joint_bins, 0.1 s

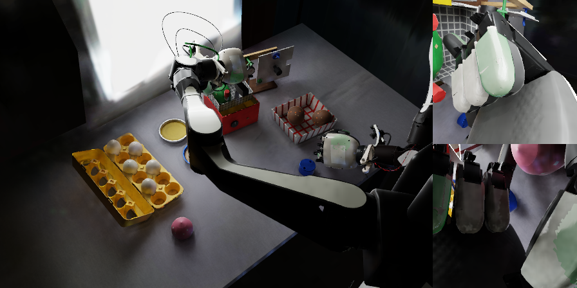R joints -78 -70 29 -148 -76 16, 269 -188 16, 25 -24 -94, -69 -72 0, 52, tips 35 109 79, 40 32 86, 23 72 13, 39 70 2, 56 70 -11. L joints 13 -97 120 105 -60 18, 583 10 127, 14 -1 -99, -8 -100 0, 51, tips 23 -112 78, 21 -35 81, 15 -74 14, 32 -74 2, 48 -75 -9. Camera -154 505 959, 52 -34 -78, -55 -84 0

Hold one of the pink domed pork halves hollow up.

128 128 128 128 128 128 14 128 128 128 128 128 128 128 128 128 128 128 128 128 128 128 128 128 128 128 128 128 155 128 128 128 128 128 128 128 128 128 128 128 128 128 128 128
